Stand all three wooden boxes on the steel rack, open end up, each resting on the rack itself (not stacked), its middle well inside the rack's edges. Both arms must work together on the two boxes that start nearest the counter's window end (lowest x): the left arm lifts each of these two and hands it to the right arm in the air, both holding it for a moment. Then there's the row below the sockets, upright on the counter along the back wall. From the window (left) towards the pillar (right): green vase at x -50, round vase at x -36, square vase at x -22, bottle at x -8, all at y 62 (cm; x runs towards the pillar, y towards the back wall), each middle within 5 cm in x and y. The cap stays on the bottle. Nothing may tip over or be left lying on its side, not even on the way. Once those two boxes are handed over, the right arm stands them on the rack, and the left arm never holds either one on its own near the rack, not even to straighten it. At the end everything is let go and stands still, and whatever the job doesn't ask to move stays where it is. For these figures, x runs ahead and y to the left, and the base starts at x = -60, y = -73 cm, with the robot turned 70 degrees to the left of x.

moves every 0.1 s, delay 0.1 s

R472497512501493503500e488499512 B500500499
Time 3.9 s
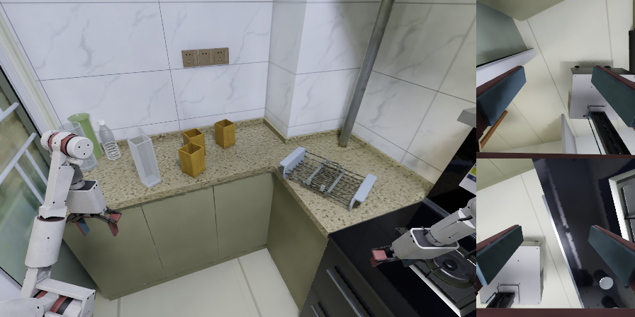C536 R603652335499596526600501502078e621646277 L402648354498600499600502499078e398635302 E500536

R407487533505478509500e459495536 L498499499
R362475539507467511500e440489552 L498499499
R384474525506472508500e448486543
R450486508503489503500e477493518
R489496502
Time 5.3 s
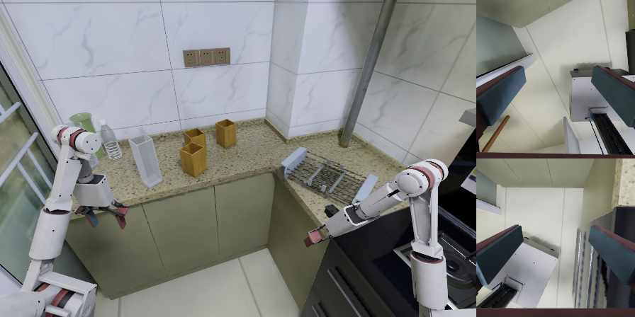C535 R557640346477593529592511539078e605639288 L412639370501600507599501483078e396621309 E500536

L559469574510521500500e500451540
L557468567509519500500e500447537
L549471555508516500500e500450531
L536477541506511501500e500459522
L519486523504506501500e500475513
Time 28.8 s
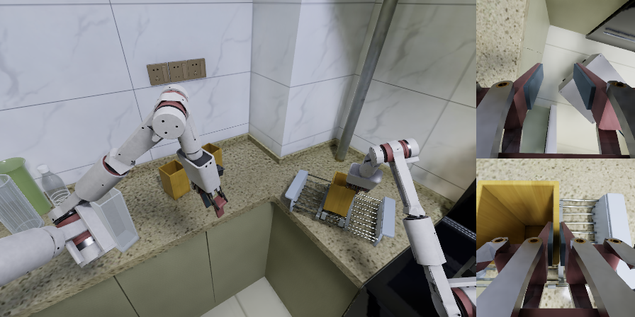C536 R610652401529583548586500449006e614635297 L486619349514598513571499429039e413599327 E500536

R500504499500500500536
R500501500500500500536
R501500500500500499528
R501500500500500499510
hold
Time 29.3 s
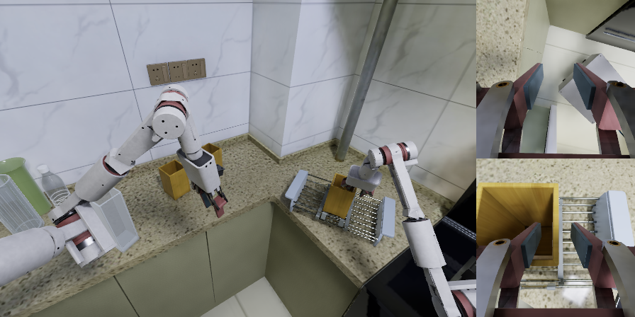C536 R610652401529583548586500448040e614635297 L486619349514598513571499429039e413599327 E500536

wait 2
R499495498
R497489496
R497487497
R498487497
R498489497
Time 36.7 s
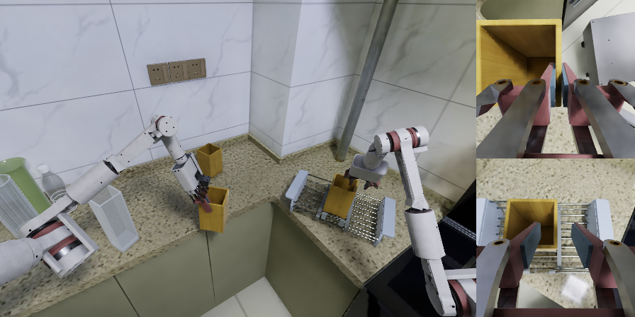C536 R608639397530582548586499448040e612632301 L482648362532593482458497409006e398608322 E500536

L515496429500535497495e510515493
L508496447500527497495e507512494
L503498470500515498495e504507497
L501500490500505499495e502503499
L501500498
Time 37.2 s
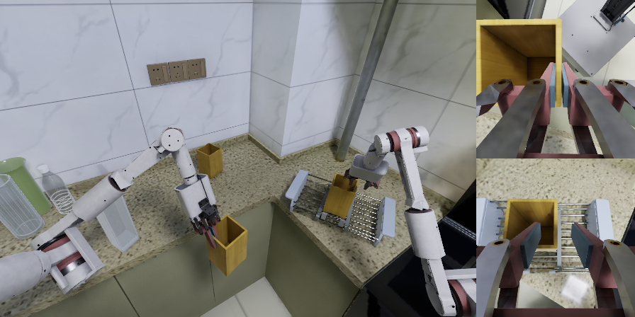C536 R608639397530582548586499448040e612632301 L485646342527592471430499429006e402613320 E500536

hold
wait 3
R487500500499496501500e497500501
R451500497499485501500e489502501
R409498491499471501500e479504501
R376497477498460502500e470504501
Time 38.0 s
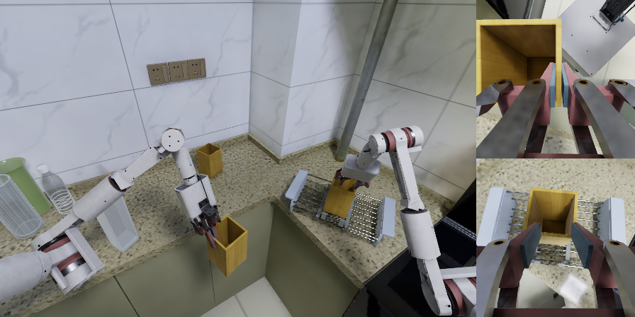C536 R580638394512584553598501478040e605633301 L485646342527592471429499429006e402613320 E500536

R359494459499454502500e465504501
R356490441501450501500e463504499
R370489427502452500500e464503499
R392490423502457500500e468501498
R422491434502466500500e475501498
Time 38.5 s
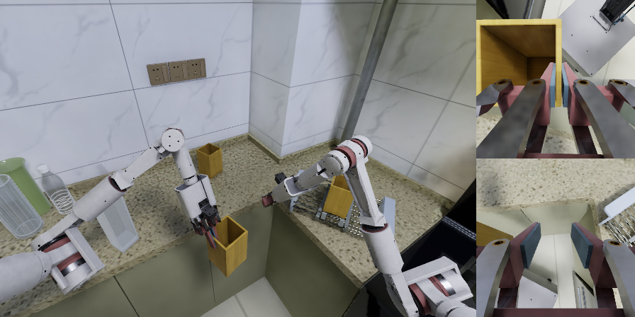C536 R515634364468583546583501556040e591634301 L485646342527592471429499429006e402613320 E500536

R455495457501480500500e484500499
R484498484501493500500e494500499
R498500497
hold
hold
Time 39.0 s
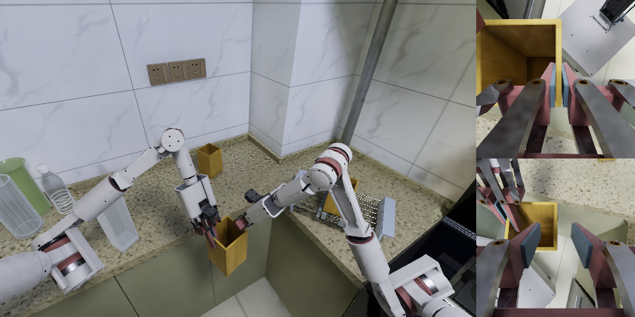C536 R503632352460583540571500570040e585634301 L485646342527592471429499429006e403612321 E500536

hold
L504485497e505493504
L509456491e514480512
L510451490e516477513
L506476496e508488506
L502495500
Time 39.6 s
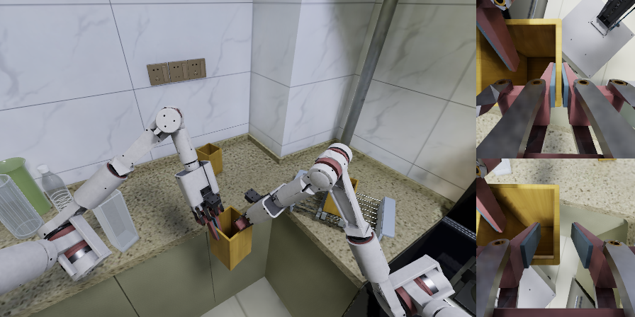C536 R503632352460583540571500570040e585634301 L488631339528592471429499429006e406607323 E500536

hold
hold
hold
hold
R500500500500500500460
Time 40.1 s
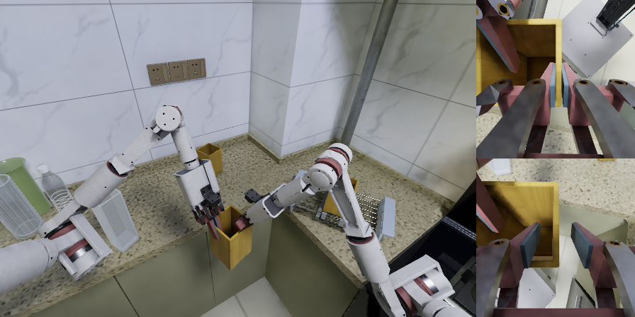C536 R503632352460583540571500570034e585634301 L488631339527592471430499429006e406607323 E500536

R500500500500500500460
R500500500500500500473
R500500500500500500493
hold
hold
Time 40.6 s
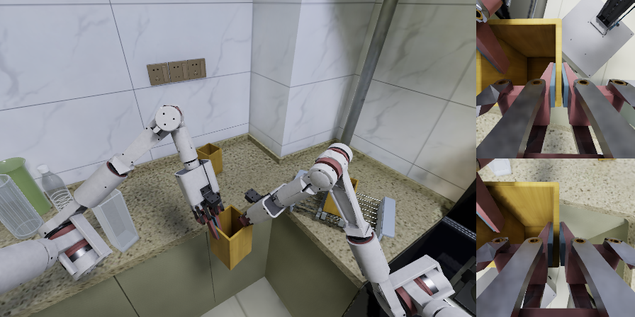C536 R503632352460583540571500570006e585634301 L488631339527592471429499430006e406607323 E500536

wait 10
L500500500500500500535
L500500500500500500535
L500500500501501500527
L500500500500501500509
hold
hold
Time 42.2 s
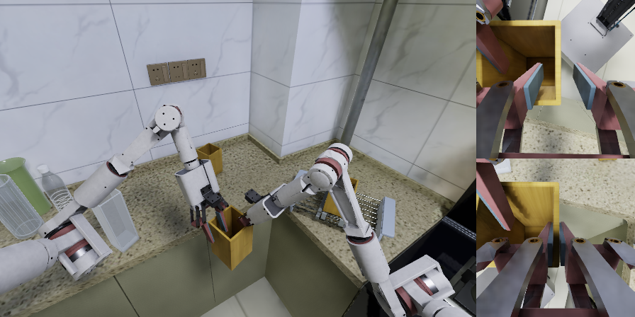C536 R503633352461583540571499571006e585634301 L488631338528592471429499429039e406606324 E500536

hold
L499494501
L498489502
L498487503
L498487503
L499490502
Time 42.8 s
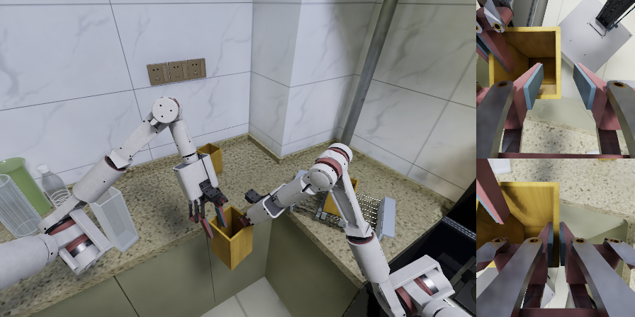C536 R503633352461583540571499571006e585634301 L488626339528592471429500430039e407604325 E500536

L498489502
L498487502
L498487503
L498487503
L498489502
